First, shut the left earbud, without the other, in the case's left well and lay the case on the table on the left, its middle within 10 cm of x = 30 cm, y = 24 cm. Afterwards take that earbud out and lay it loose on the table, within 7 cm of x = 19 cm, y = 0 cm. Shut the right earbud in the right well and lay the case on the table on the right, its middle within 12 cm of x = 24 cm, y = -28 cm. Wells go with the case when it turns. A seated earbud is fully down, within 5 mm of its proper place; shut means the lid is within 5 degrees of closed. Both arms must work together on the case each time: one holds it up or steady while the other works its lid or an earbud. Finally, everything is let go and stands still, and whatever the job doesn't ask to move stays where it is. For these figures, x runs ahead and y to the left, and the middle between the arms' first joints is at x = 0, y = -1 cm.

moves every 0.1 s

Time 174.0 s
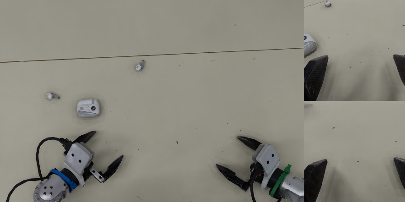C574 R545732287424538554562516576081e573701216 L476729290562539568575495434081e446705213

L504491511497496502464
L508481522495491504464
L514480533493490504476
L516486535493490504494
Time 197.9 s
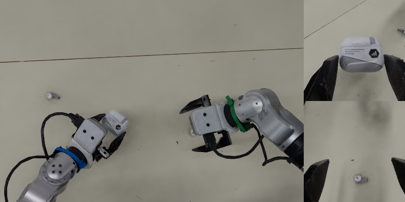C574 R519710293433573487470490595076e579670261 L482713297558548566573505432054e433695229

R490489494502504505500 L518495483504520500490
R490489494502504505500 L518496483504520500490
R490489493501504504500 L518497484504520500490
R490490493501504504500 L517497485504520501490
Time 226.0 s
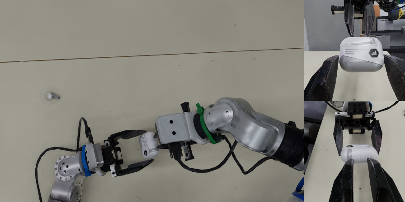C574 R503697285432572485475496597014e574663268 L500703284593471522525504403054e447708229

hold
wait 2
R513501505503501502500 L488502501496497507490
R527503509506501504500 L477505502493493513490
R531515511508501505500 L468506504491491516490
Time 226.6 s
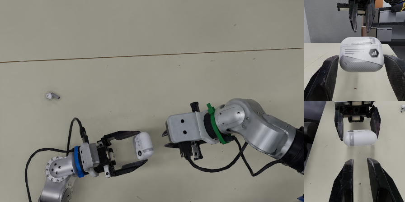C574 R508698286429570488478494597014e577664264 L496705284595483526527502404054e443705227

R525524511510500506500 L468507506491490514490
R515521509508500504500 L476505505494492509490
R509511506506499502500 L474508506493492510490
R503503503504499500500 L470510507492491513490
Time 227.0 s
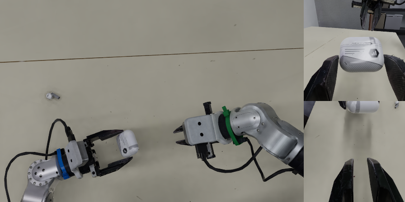C574 R513703289426567493478486597014e581666259 L489707286594496534534499406054e437700224

R503502501 L463515509490489517490
R503503500 L463515510490489517490
R502503500 L463517511490489517490
R502503500 L463518511490489517490
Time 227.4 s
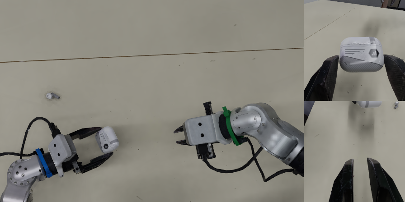C574 R513704289426567494478484596014e581666259 L476713289587523543545496411054e431692223

R502502500 L463520510490488517490
R501501500 L462523511490488518490
L463525510490488518490
L463527510490488519490
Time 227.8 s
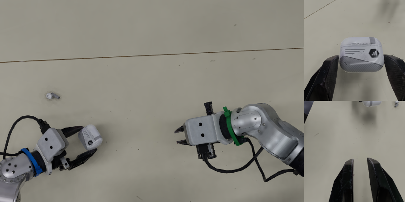C574 R513704289426567494478485596014e581666259 L465721291575545549556495418054e428688224

L474516508494492513490
L478516507496494511490
L480516507497494509490
L479517507497495509490
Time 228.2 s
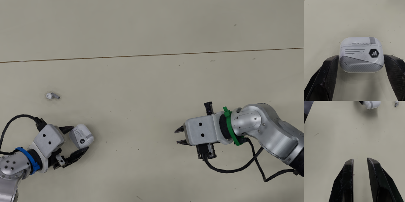C574 R513704289426567494478485596014e581666259 L459727293567556550562496422054e428687225

L484511505498496507490
L487510504500497504490
L490509504501498503490
L490509505501498502490
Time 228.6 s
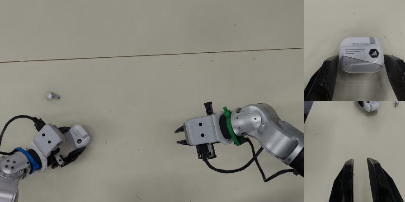C574 R513704289426567494478485596014e581666259 L457731294563559550564497423054e428688226

L490507504
L490507503
L491506503
L492506504
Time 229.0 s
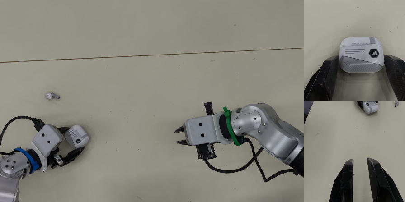C574 R513704289426567494478485596014e581666259 L456734294563559551564497424054e429690227

L492504503
L493501503
L492501501
L493500501
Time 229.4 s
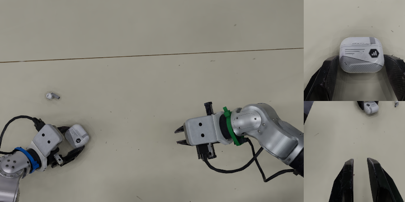C574 R513704289426567494478485596014e581666259 L456734294563558551564497423054e429690227

L493500501
L493500501
L493500501
L494500501
L496500500
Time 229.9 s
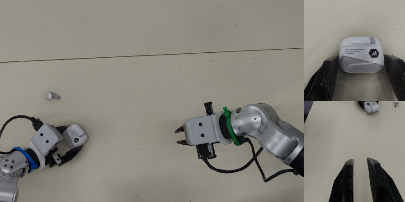C574 R513704289426567494478485596014e581666259 L454734295562559551565498424054e429690227

hold
hold
L500500500500500500517
L500500500500500500517
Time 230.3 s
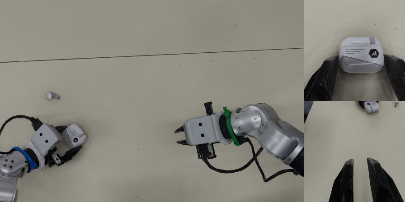C574 R513704289426567494478485596014e581666259 L454734295562559551565498424061e429690227

L500501499500500500515
L500500499
L501500500
L501500500
hold
L497492496
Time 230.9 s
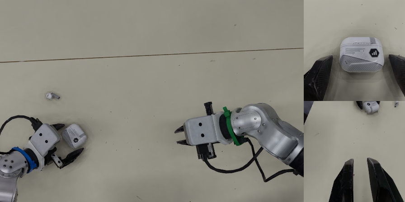C574 R513704289426567494478485596014e581666259 L454734294562560551565499424069e429689227

L493483493
L491475492
L493471494
L496475499501492498500
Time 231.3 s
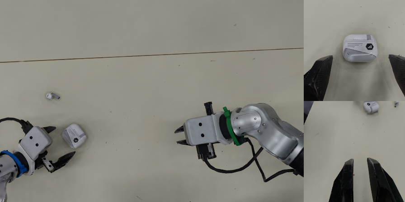C574 R513704289426567494478485596014e581666259 L450729292561561551565499424069e427685224

L498479504501483498500
L500483509500477498500
L499484512500476499500
L498488514499476499500
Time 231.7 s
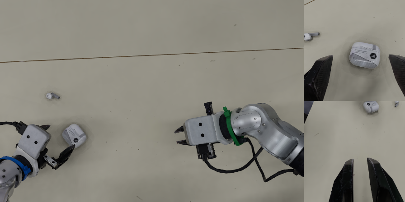C574 R513704289426567494478485596014e581666259 L449723294546561565582499443069e426682220

L496491514498476499500
L496495513498476498500
L497495515499476498500
L497496516499476499500
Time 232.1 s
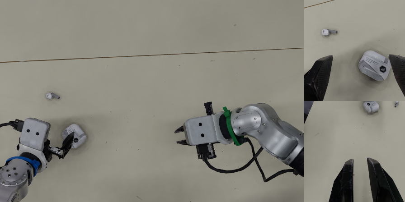C574 R513704289426567494478485596014e581666259 L447721299525562574595497470069e427684221

L497497516498476499500
L497500514498477499500
L499502513497477499500
L498503513497477499500
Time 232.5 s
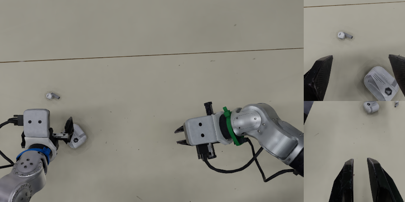C574 R513704289426567494478485596014e581666259 L446721304503563578600497499069e430691227

L499503513497477499500
L497505513497477500500
L497505513497477500500
L497505513498477500500e524520525
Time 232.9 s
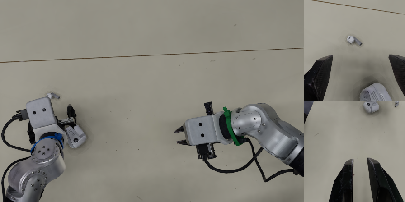C574 R513704289426567494478485596014e581666259 L444722309481565574596497527069e436698235

L497504514498476499500e526518526
L497504514498477500500
L495503514498476502500
L497504514499477502500
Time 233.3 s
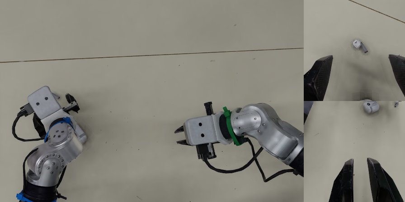C574 R513704289426567494478485596014e581666259 L443724313462567563584497554069e444703243

L498503514499477502500
L498501510500485502500
L500500509500487502500
L501499509500488502500
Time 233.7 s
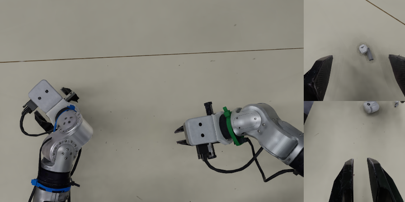C574 R513704289426567494478485596014e581666259 L440726316448568552570500571069e450704249

L503499512500487501500
L503498509501492502500
L504499508501491502500e519500512
L505499508501489502500e523499513
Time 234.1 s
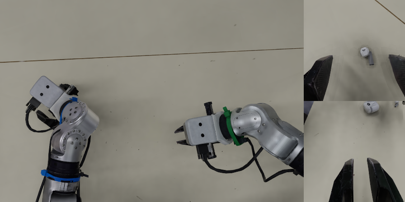C574 R513704289426567494478485596014e581666259 L440728317441569542559501581069e455704253

L504499509501487501500
L500495508502492502500
L503494507502497502500
L506492507502501502500
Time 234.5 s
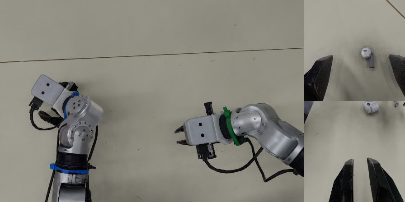C574 R513704289426567494478485596014e581666259 L439730317437569535550502587069e459704255

L508491508503502502500
L509490509503503502500
L509490509503503502500
L507492507502503501500
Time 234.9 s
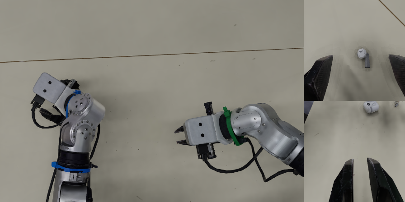C574 R513704289426567494478485596014e581666259 L440728319436568537551501586069e460703256

L504496504
L502498502
L502498502
L501498501
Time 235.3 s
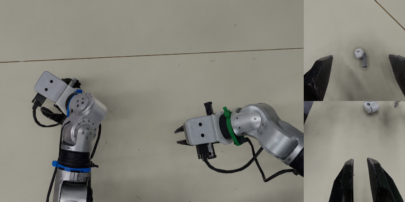C574 R513704289426567494478485596014e581666259 L440728319437568537551501586069e460703257

hold
hold
hold
hold
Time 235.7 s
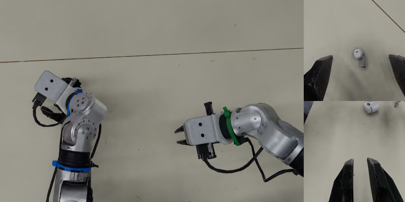C574 R513704289426567494478485596014e581666259 L441727319437567538552500586069e460703257

L499505500500500500463
L499510501500500500463
L497513501500499500475
L496514500499499501494
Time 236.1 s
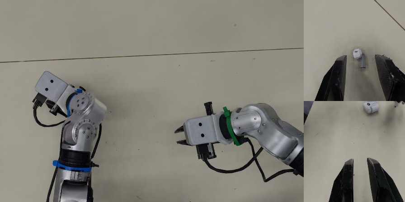C574 R513704289426567494478485596014e581666259 L440729320437567538551500586033e460703257

L496513500
L496512500
L496512500
L496511500e506502500
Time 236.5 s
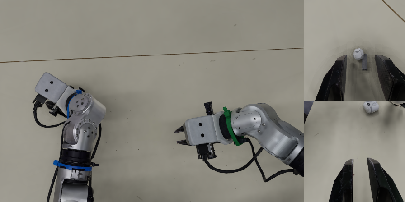C574 R513704289426567494478485596014e581666259 L439733320437567538551500586033e461703257

L496510500e507502500
L496507499
L495503498
L498502499
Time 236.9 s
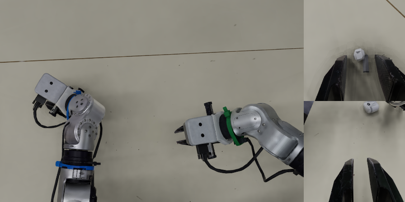C574 R513704289426567494478485596014e581666259 L439734321436567537551500586033e462704257

L499502499
L499502499
L500502499
hold
hold
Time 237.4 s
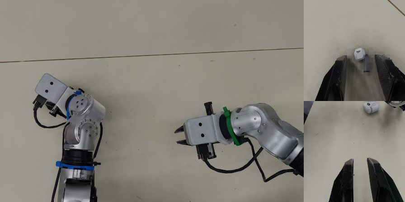C574 R513704289426567494478485596014e581666259 L439735320436567537551501586033e462704257

hold
hold
L500500500500500500477
L500500500500500500477
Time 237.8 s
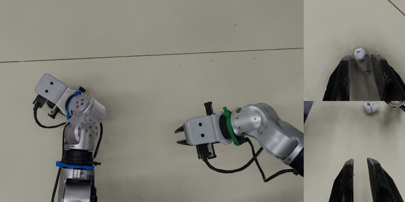C574 R513704289426567494478485596014e581666259 L439735320436567537551501586021e462704257

L500500500500500500487
L500500500500500500492
L500500500500500500492
L500500500500500500492
L500500500
hold
L502494499500508500490
L504488499500516500490
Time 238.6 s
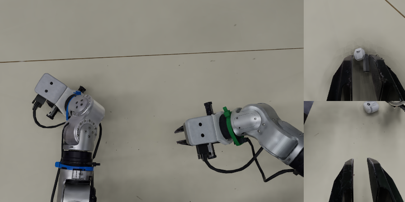C574 R513704289426567494478485596014e581666259 L438734320437567540555501584018e461704256

L511485498500523499490
L516486496500525499490
L520488494499525498490
L521489494499525498490
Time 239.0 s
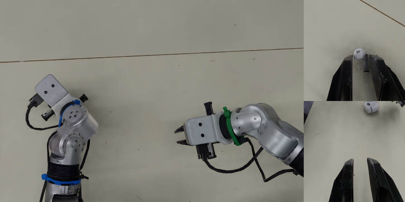C574 R513704289426567494478485596014e581666259 L442728319450567555575502566018e455705250

L523492493499525498490
L522494491500524499490
L523495490500524499490
L523495490499524498490
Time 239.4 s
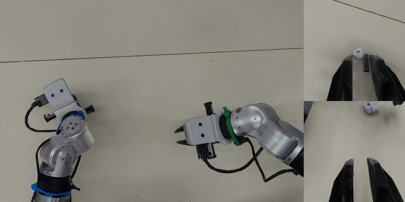C574 R513704289426567494478485596014e581666259 L449726317468566567591502542018e450705246

L524497490499525498490
L524498489499525498490
L523499488499524499490
L523499488499524499490
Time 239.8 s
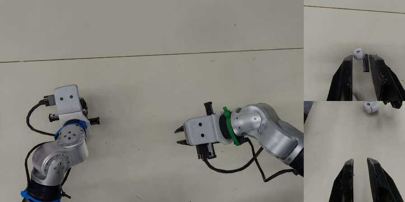C574 R513704289426567494478485596014e581666259 L457724315489567574599502514018e444703244

L523501487498523498490
L522501487498523498490
L522502487498523498490
L521502487499523499490
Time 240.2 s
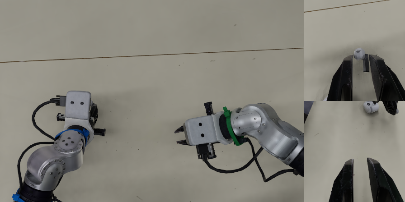C574 R513704289426567494478485596014e581666259 L466724311512567573599500484018e440700242

L520502488499522500490
L519502488499522500490
L519502489499522500490
L519499492501522499490
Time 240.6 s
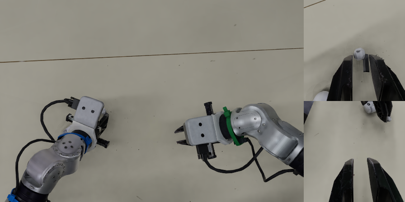C574 R513704289426567494478485596014e581666259 L472725307529569566592499461018e436696241

L520499493501523499490
L519499493502522499490
L518500494501522499490
L517501494501521499490
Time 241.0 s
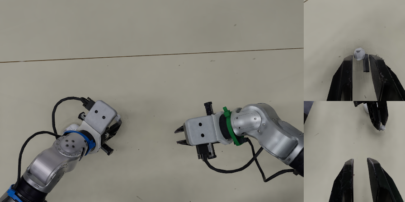C574 R513704289426567494478485596014e581666259 L482726303550569553574498433018e434692243

L516502495501522500490
L515503495501522500490
L514505496501521500490
L513506496501520499490
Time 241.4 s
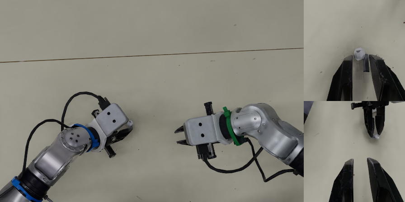C574 R513704289426567494478485596014e581666259 L488728300563568537553498415018e434690247

L507503499501513500490
L506503500502512499490
L505503501502512499490
L506503502502512499490
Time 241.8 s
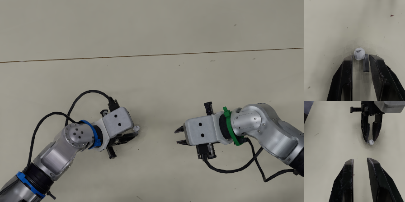C574 R513704289426567494478485596014e581666259 L491731298569568525537497407018e435690249

L503501504502507499490
L501501504501506499490
L500501505501507499490
L500502505501508499490
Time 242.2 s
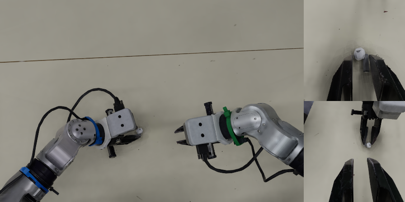C574 R513704289426567494478485596014e581666259 L493733297571568517526497403018e436690251

L500503505502508499490
L499502505502506499490
L499498507502503499490
L498497507
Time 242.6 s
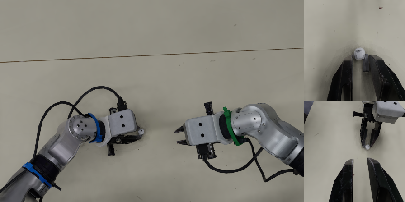C574 R513704289426567494478485596014e581666259 L494735297573568511517498401018e438691253

L497497506
L497497506
L497497506
L497497506
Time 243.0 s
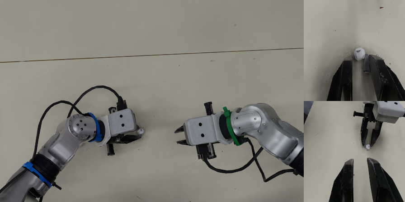C574 R513704289426567494478485596014e581666259 L493735298573568511517498402018e438690253

L498497504
L500497502
L500498501
hold
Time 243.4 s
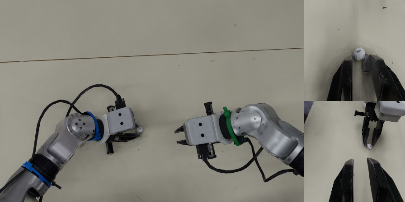C574 R513704289426567494478485596014e581666259 L493734298572568512518498402018e438690253

hold
hold
L501499500500500499540
L501499500500500499540
L501499500500500499540
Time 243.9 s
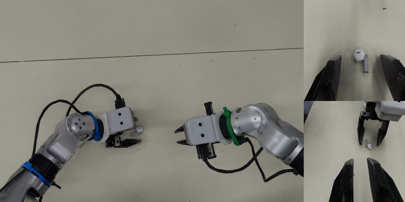C574 R513704289426567494478485596014e581666259 L493734299573567513518499402053e438690253

L500500499500500500529
L500501499500500500516
L500501499499500500506
hold
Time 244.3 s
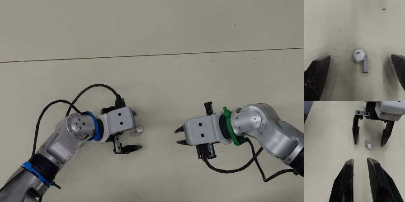C574 R513704289426567494478485596014e581666259 L493734299573567513518499402075e438690253

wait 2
L500495500
L500489500
L501477500
L501468502
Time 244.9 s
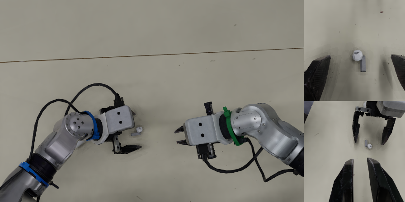C574 R513704289426567494478485596014e581666259 L492732298573568512519497402075e437689253

L489464500502495499500
L476465498502489498500
L466473496503486497500
L464483494502487497500
